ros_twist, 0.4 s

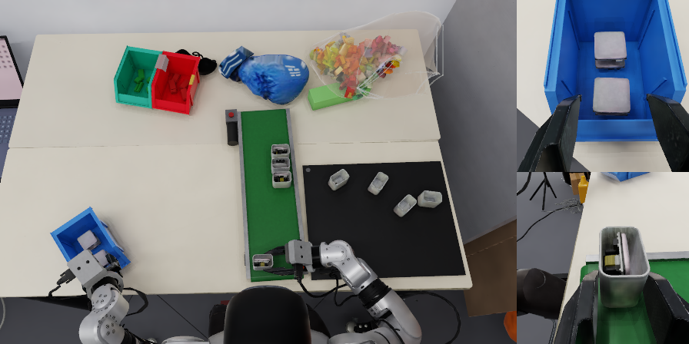R 200 -5 64, -4 95 -32, 100 4 -1, 30. L 194 378 81, 60 48 -63, 62 -78 0, 50. Camera 30 8 1008, 39 1 -92, 0 -100 -1

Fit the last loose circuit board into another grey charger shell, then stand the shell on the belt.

right_twist: {linear: {x: 0.000, y: -0.003, z: -0.015}, angular: {x: 0.00, y: 0.00, z: 0.00}}
right_gripper: {position: 0.052}
left_twist: {linear: {x: 0.022, y: 0.013, z: -0.054}, angular: {x: -0.35, y: 0.46, z: -0.03}}
left_gripper: {position: 0.050}
